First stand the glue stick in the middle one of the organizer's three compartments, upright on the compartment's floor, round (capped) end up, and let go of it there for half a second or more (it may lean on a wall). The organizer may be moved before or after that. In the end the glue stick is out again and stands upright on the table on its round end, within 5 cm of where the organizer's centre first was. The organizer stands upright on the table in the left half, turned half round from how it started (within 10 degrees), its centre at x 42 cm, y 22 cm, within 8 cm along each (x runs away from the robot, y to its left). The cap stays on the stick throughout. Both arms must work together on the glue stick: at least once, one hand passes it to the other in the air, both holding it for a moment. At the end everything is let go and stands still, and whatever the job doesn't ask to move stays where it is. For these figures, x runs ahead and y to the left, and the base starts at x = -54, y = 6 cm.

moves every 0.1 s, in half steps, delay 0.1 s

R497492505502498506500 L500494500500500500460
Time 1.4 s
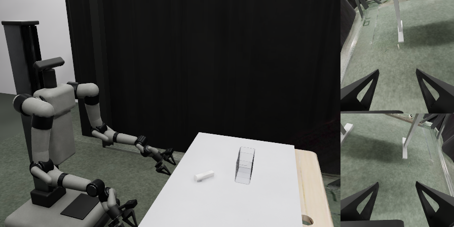C520 R463720490567567467474479406089e354666534 L505719618574566487467518407089e391666647

R498476501502498508500 L500486500499500498460
R495456512509494516500 L497472503499502498475
R494442519512492525500 L496458506497502499495
R496428520513492527500 L490446509497502499500
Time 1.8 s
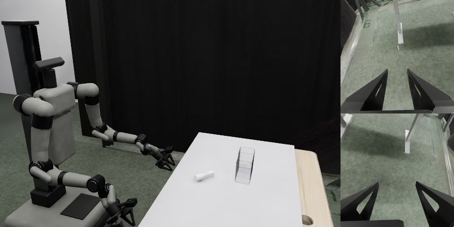C520 R459718493558577472478482404089e355664532 L506714618575565485466518408047e391666648

R497426522516490529500 L487442511497504499500
R492428521514490531500 L489434510497504499500
R493426517514492529500 L489434512497504499500
R494424521516492529500 L488432508496504499500
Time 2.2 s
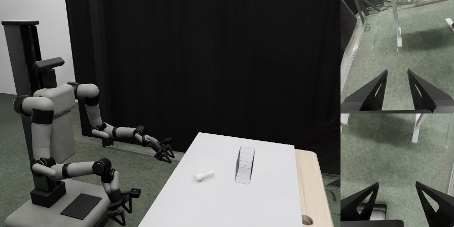C520 R456706499539591486487490401089e362656524 L504701619575563481464515408048e389666653

R492426521514490531500 L486434509496504499500
R491428518510492524500 L488434508497504499500
R485418507507496521500e528386445 L488434508497504499500
R492410502505492509500e511400463 L490432508495504497500
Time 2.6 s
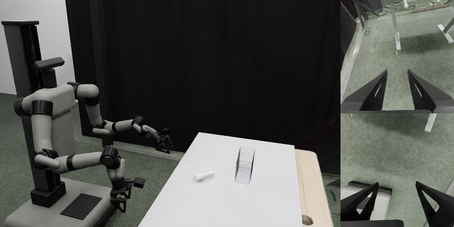C520 R453695508521598500495501400089e370643515 L503687620575562476461513409048e389664657

R501430496496500499500 L492454507
R502436506498496494500 L492448507499502498500
R496458514497502499500 L492462502
R501442515501498496500 L492452507498502501500
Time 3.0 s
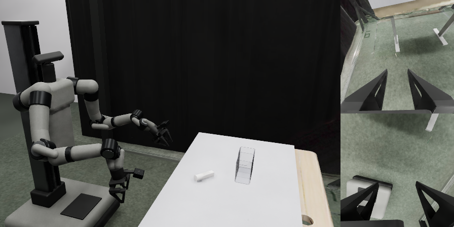C520 R452685509518598501498502400089e370631512 L501678621575560473459511410048e387657658

R501450510497504497500 L493460504
R502438514500498494500 L492450509497502499500
R497452511497504497500 L493464504
R501440515500498494500 L492452509499502498500
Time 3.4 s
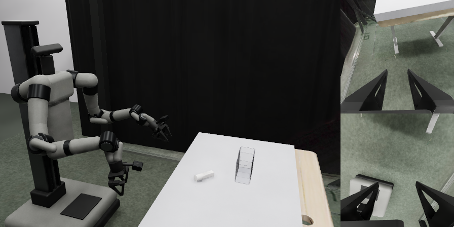C520 R451678513520598502499502400089e369625514 L500670621575559470457509410048e385647659

R499452509496506499500 L493464504
R500440513498498494500 L494450508500502500500
R500450513497504497500 L495462504
R500440513498500494500 L492450509497502499500
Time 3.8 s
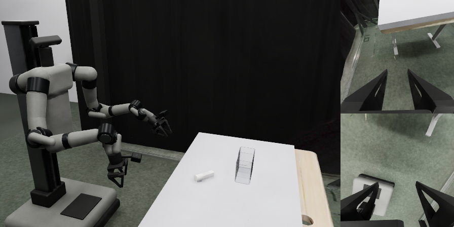C520 R451670516522597502501502400089e367619516 L500662621575558468455508411048e383638660

R500452506496506499500 L492466507
R502440512498500494500 L492452509497502499500
R501450510497504499500 L493462504
R499440511499500496500 L492448507
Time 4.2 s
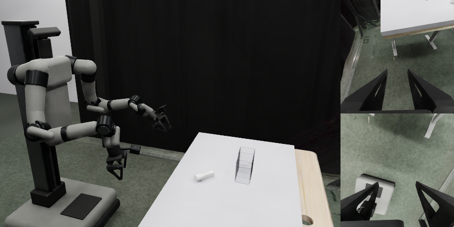C520 R450663520524597502501501400089e365613519 L499655622575557465454506412048e381628661

R501452508497504499500 L493464504
R498438513497504497500 L492452507497502499500
R500426521501496491500 L489434506496504499500
R497438511497502497500 L492452509
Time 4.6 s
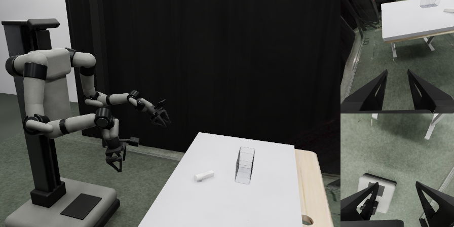C520 R449655524525597502501502400089e363606522 L498648623574556463453505412048e380618661

R497440509496500495500 L495442504499504496500
R497454509496504499500 L492460502
R499438517 L489452506497502499500
R500426521501498491500 L489436506496504501500
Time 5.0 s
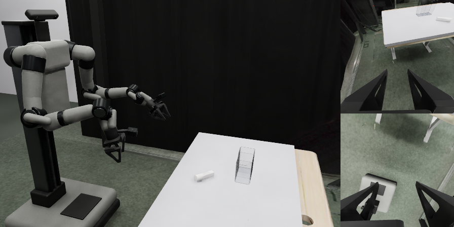C520 R448646527528596501502501400089e361599525 L497638623574554460450504413048e378608663

R499440517497502499500 L494450506
R498442513497500497500 L496442506499502496500
R497456511498502501500 L492462502
R497440518 L489454506498502501500
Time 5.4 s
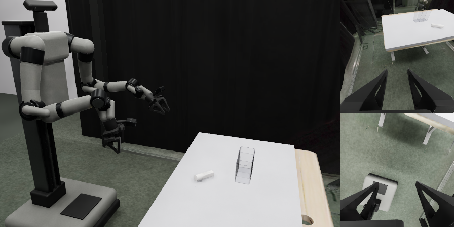C520 R447637531530595502502501400089e359592528 L496629623574552457449503414048e377598664

R499426521499498492500 L489436506498504501500
R497442518497500497500 L494450506
R497442516 L493446504497502499500
R497432522498498494500 L490446503496502499500
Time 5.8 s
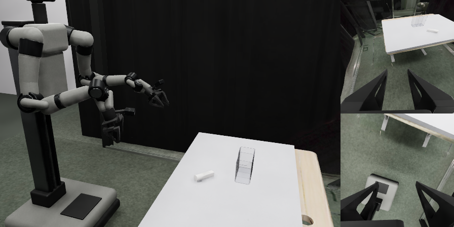C520 R446628535532595502503501400089e357584531 L495620624573551455447502415048e375588664

R499444515497500499500 L492464502
R499442515498502501500 L496462506499502498500
R497448511 L493472504
R500452513499500496500 L494472500
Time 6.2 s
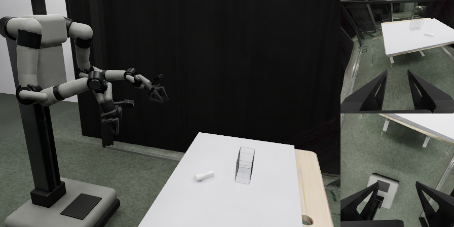C520 R445620539532595502504501400089e356577533 L495613625573549453446500416048e374579665

R504466505 L494486500
R503484497 L493498498
R503492495 L495502497
R503496495 L495504497
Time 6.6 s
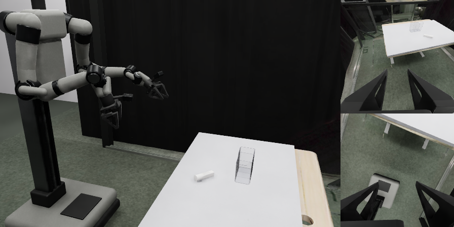C520 R445615540534594502504501400089e355573535 L495610626573549453446500416048e374574665

R503496495 L495506497
R504496494 L495504497
R503496497 L497502497
R503496497
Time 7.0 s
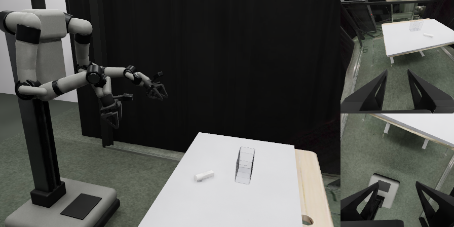C520 R445615540534594502504501400089e355573535 L494611626573550453446500416048e374574665

R502496499
hold
B505500499
B510500499
B515500500
B518500500
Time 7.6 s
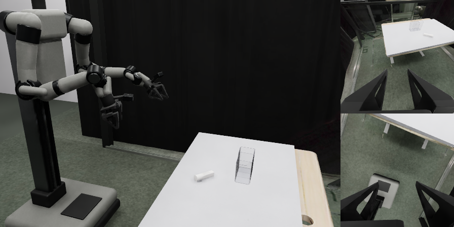C520 R446615540534594502504500400089e356573534 L495611625573550453446500416048e374574664

B519500500
B519501500
B519501500
B519501500
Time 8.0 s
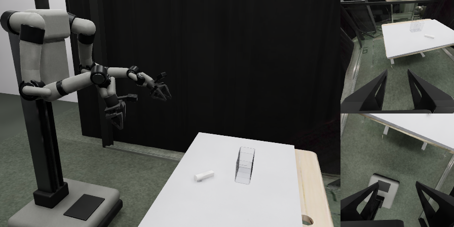C520 R450615538534594502504500400089e360573533 L499611624573550453446501416048e379574663

B520501500
B520501500
B520501500
B520501500
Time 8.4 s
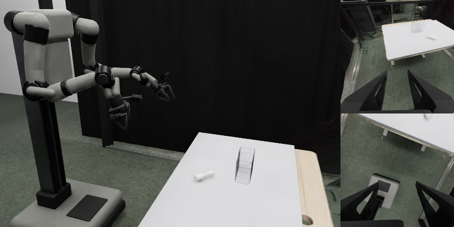C520 R455615537534594502504500400089e365573531 L504611622573550453446500416048e384574661

B519501500
B519502500
B519502500
B519502500
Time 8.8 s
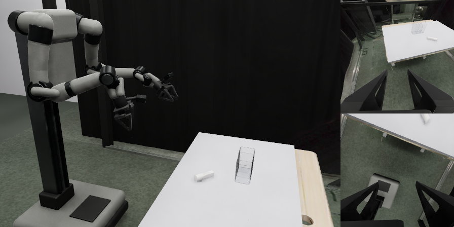C520 R460615535534594502504500400089e370573530 L509611621573550453446500416048e389574660

B520502500
B520501500
B520501500
B519501500
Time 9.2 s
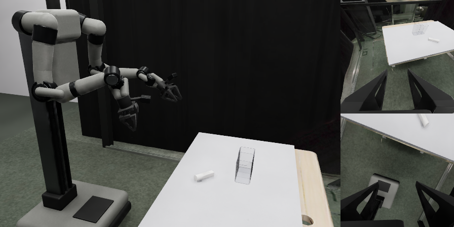C520 R465615534534594502504500400089e375573529 L514611619573550453446500416048e394574658

B519502500
B519502500
B519502500
B520501500
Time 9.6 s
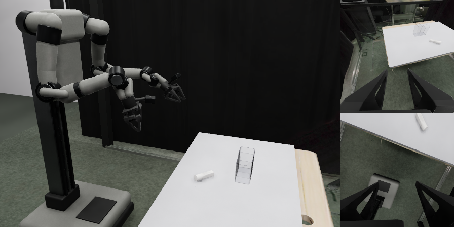C520 R470615532534594502504500400089e380573527 L519611618573550453446500416048e398574657

B520501500
B520501500
B520501500
B519502500
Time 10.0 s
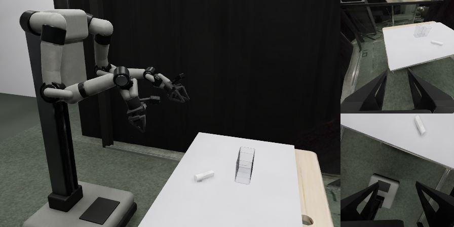C520 R475615531534594502504500400089e385573526 L524611616573550453446500416048e403574655

B519502500
B519502500
B519502500
B520501500
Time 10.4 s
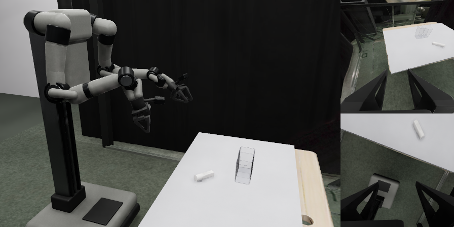C520 R480615530534594502504500400089e390573524 L529611615573550453446500416048e408574654

B520501500
B520501500
B519501500
B519502500
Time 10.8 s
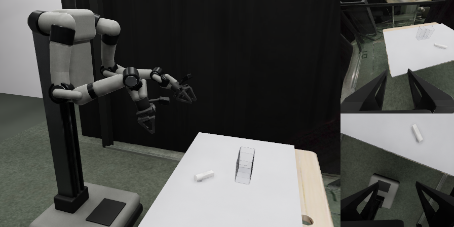C520 R485615528534594502504500400089e395573523 L533611613573550453446500416048e413574652

B519502500
B519502500
B520502500
B520501500
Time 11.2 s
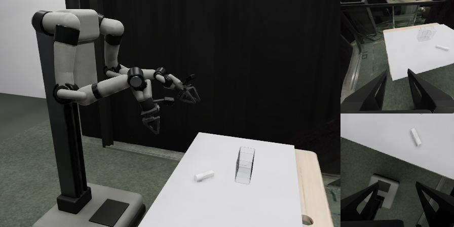C520 R489615527534594502504500400089e399573521 L538611612573550453446500416048e418574651

B520501500
B520501500
B519501500
B519502500
